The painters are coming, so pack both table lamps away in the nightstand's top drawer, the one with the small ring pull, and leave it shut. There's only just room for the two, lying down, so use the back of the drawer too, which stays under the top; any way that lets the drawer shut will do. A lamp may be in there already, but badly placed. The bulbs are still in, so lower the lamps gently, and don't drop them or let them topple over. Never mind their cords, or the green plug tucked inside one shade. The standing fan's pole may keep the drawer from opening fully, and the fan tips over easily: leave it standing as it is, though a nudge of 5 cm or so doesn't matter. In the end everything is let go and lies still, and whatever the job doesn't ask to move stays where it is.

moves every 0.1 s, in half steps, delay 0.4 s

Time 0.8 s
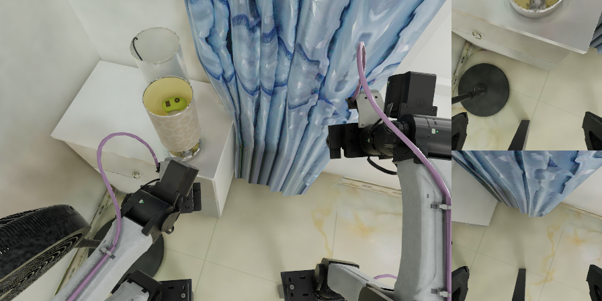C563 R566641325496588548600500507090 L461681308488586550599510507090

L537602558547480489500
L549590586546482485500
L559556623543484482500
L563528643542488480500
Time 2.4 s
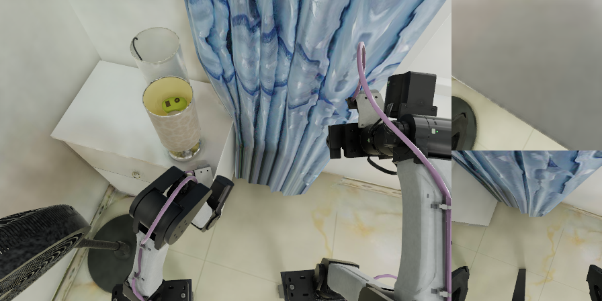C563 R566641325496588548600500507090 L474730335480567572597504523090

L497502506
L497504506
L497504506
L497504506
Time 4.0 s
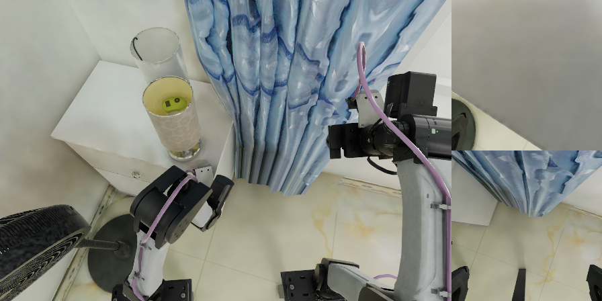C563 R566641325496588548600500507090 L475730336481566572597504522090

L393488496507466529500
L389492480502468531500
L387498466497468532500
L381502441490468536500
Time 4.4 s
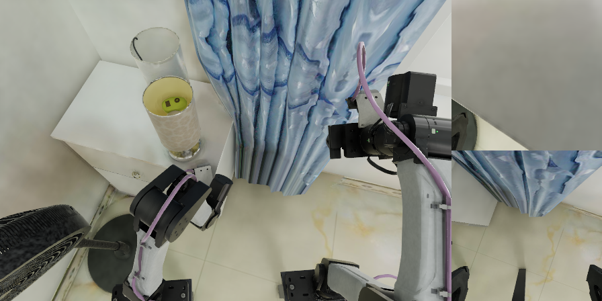C563 R566641325496588548600500507090 L474730337480566572597505522090

L373504418484468542500
L370498400478470544500
L370496383473472544500
L413498423483478532500
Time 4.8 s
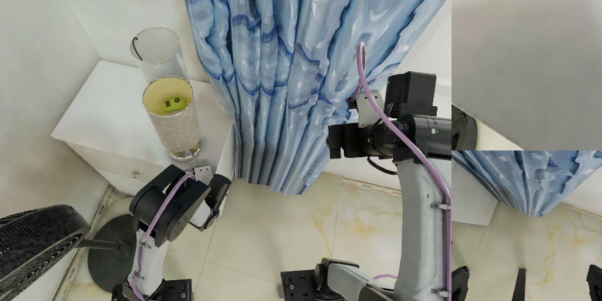C563 R566641325496588548600500507090 L474730337482566573598505520090

L455500468492482518500
L493500507503488506500
L526498528507496496500
L502496531511490500500
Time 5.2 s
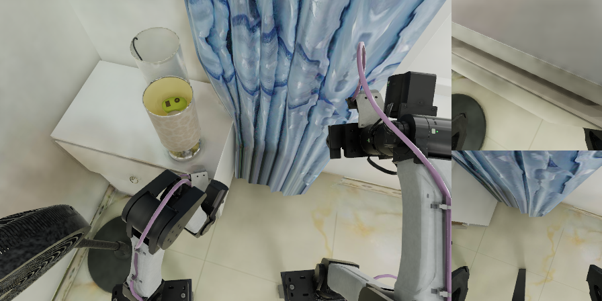C563 R566641325496588548600500507090 L470730329480569569598508519090

L473492530513486505500
L444490525512480510500
L427490524512476516500
L438498495502484517500
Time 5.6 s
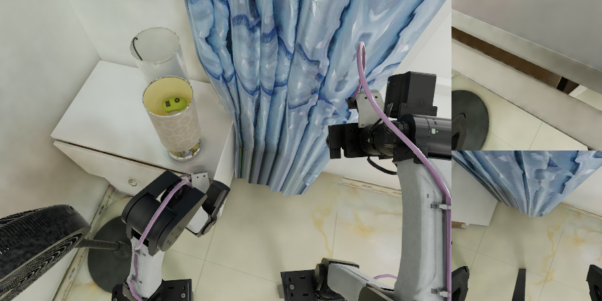C563 R566641325496588548600500507090 L471730330479570568597509521090

L431502469493484522500
L422500439485484525500
L413500409478484529500
L409492383472484531500
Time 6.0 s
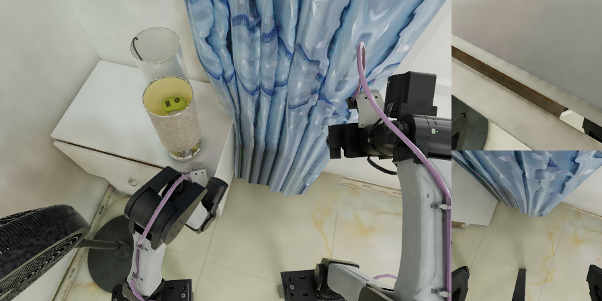C563 R566641325496588548600500507090 L469731333477568570597509523090

L402488362465484535500
L401484354462486538500
L400484353457486539500
L399482351454486542500
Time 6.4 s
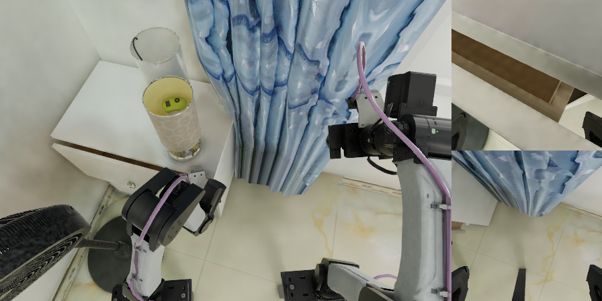C563 R566641325496588548600500507090 L467731327478571566597511521090

L399480349452488542500
L397480347447490546500
L395484341442492546500
L396488349440494547500
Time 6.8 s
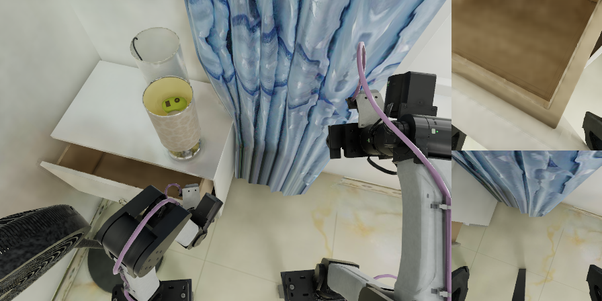C563 R566641325496588548600500507090 L462729310474581553596519518090

L398486354442494546500
L402484367446496544500
L406482377449498545500
L407480387451500545500
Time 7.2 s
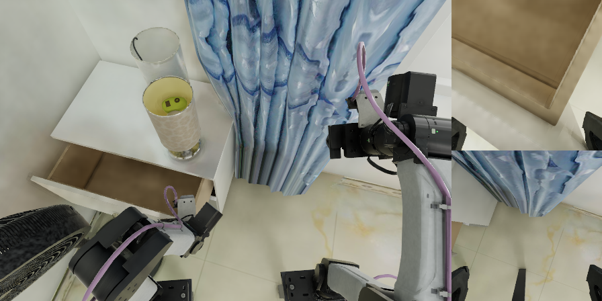C563 R566641325496588548600500507090 L458726297469586539595528515090

L409476396451502545500
L443472417463506534500
L477466437472508523500
L509460454481508512500
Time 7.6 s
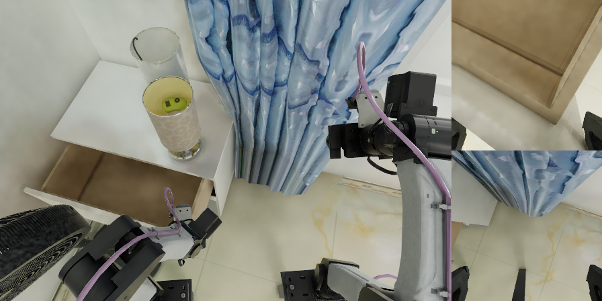C563 R566641325496588548600500507090 L455726289466590528594531515090

L537460469489504500500
L525472474492498497500
L505482476494494500500
L484490474493492504500
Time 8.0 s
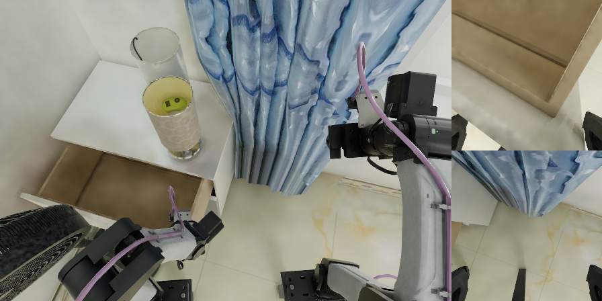C563 R566641325496588548600500507090 L456724283462590521593536509090

L481492477493494507500
L483492478494496505500
L484492480494496505500
L485492481494496505500
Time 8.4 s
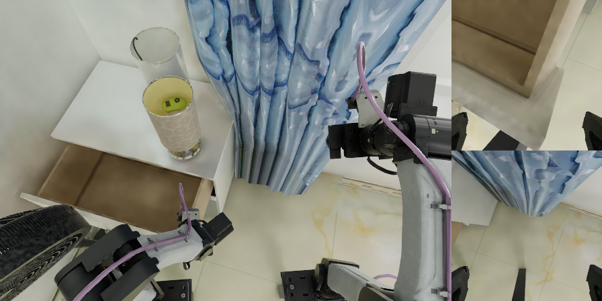C563 R566641325496588548600500507090 L461721283466592521594533508090

L485492481494498505500
L485492481494498505500
L484492482495498507500
L484492482495498507500
L484492482495498507500
L484492482495498507500
L484492482495498507500
L485492484497498506500
L489494488
L492496491
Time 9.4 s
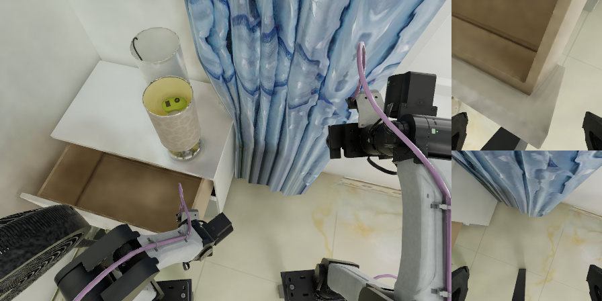C563 R566641325496588548600500507090 L461721282466592520594533509090

L492498494
L493500495
L493500495
L494500497
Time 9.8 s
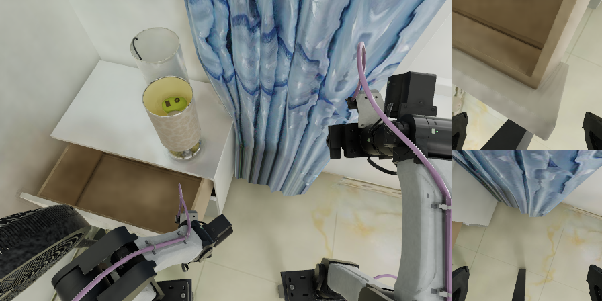C563 R566641325496588548600500507090 L460720281464592518593535509090

L496500496
L494500497
L494500497
L494500497
L497464494499500501460
L500428492497500503460
L506386500500500500474
L498366504499500501494
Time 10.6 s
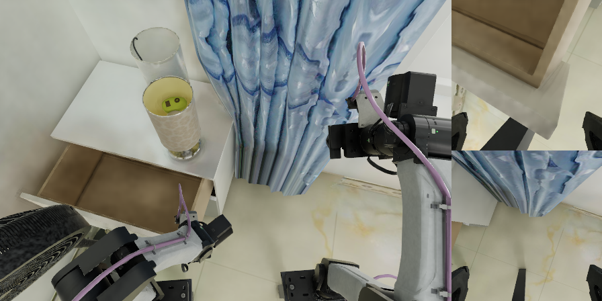C563 R566641325496588548600500507090 L460720281464592518593535509090

L483358511497502503500
L470358517496504504500
L462360532497508503500
L461364544499512501500
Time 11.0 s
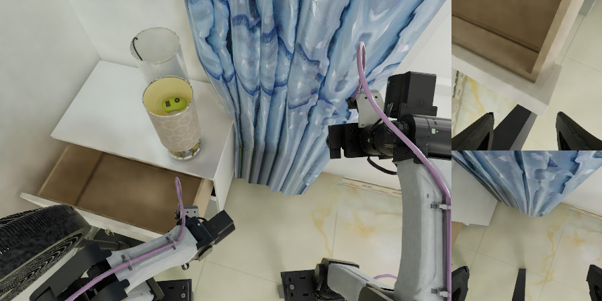C563 R566641325496588548600500507090 L464706283470593523595529510046

L464370555501518499500
L468374565503520497500
L472380572506522495500
L477384581509524492500
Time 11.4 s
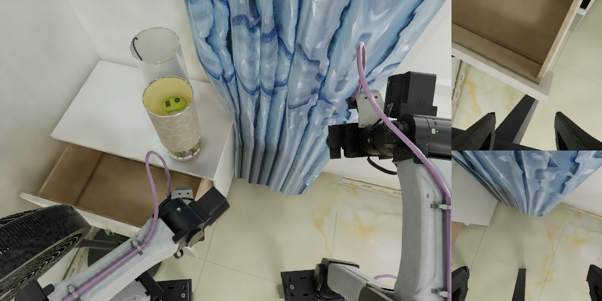C563 R566641325496588548600500507090 L462682291474593526596523513046

L479394590510526493500
L482398598513526491500
L481402610516528491500
L482406617517528489500
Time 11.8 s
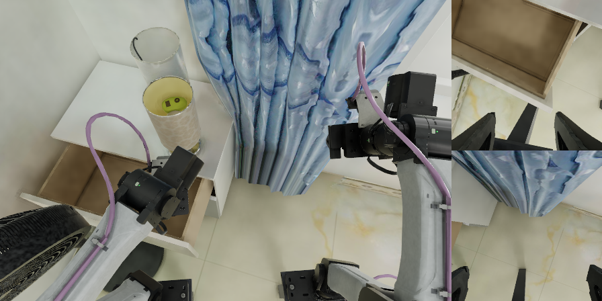C563 R566641325496588548600500507090 L457663301479592532598518512046

L482414628520528490500
L483422635522528488500
L481436645522528488500
L481446651523528490500
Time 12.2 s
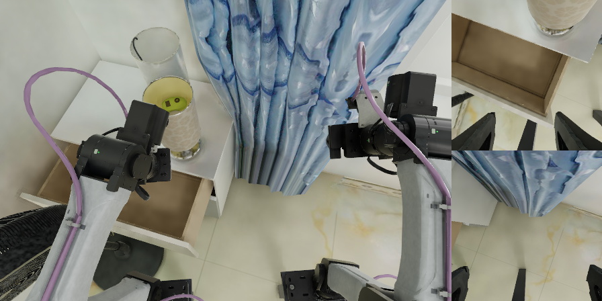C563 R566641325496588548600500507090 L452646316485590540599513508046

L483466646523528492500
L484480639523526492500
L488490620521522494500
L488490609521520494500
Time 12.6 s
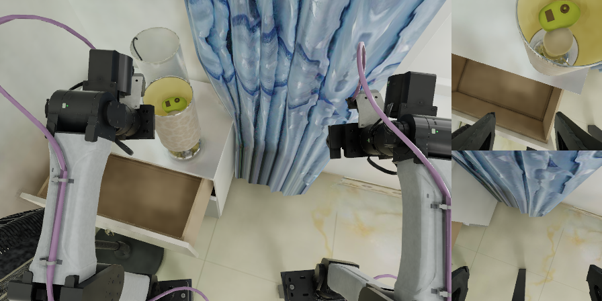C563 R566641325496588548600500507090 L446633340494586550600507501046

L496488575519516497500
L499484552517512498500
L503482533516508499500
L502480531516508499500
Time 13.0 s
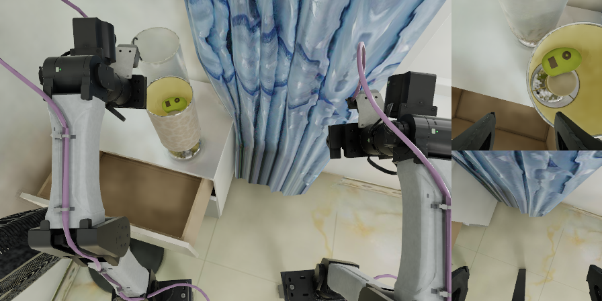C563 R566641325496588548600500507090 L442633355500584553600504494046

L502482531516506499500
L500482530516506499500
L499482531516506499500
L500482530514506501500
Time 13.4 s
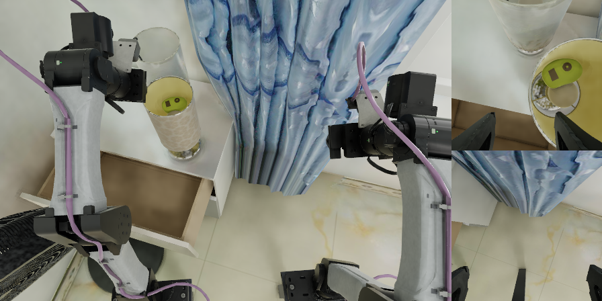C563 R566641325496588548600500507090 L442633359503584555600503491046

L499484528513504499500
L499484528513504499500
L499484528513504499500
L499486528513504499500
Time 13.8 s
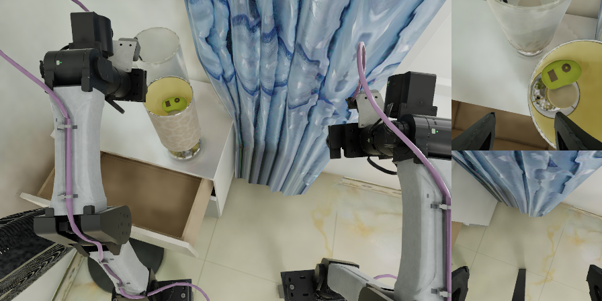C563 R566641325496588548600500507090 L442633359503583555599503490046

L499486528513504499500
L499488528513504499500
L499488528513504499500
L499488528513504499500
L499488528513504499500
L499488528513504499500
L499490525510504499500
L498494518507502499500
L498498513
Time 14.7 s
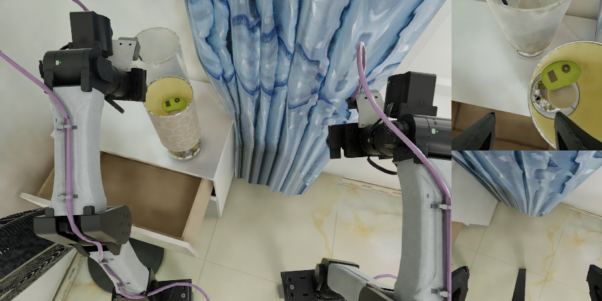C563 R566641325496588548600500507090 L442632360503583556599503490046

L500498511
L498500510
L500500508
L500498508
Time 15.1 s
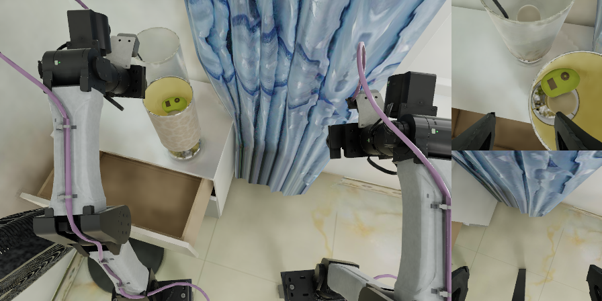C563 R566641325496588548600500507090 L442631361504581559599502489046

L502530514490502501500
L508562520479502501500
L510586523472502499500
L511596517469500499500
L509580510475500499500
L508562506480500499500
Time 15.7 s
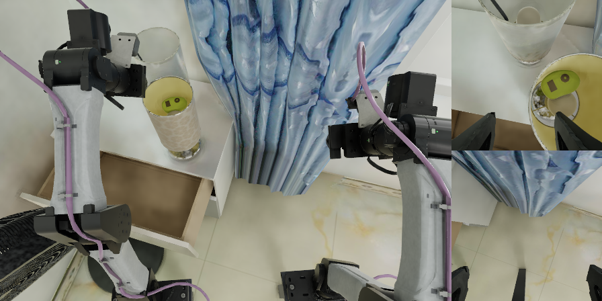C563 R566641325496588548600500507090 L442632363505581558599502489046

L508550503484500501500
L510550502484500501500
L510540499487500501500
L509530498490500501500
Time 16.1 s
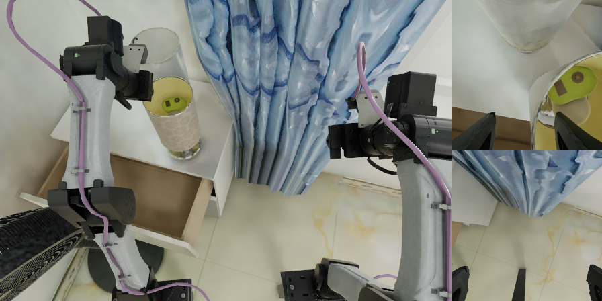C563 R566641325496588548600500507090 L442646367505588547599500489046

L507520499493500501500
L507516499
L507514499
L507514499
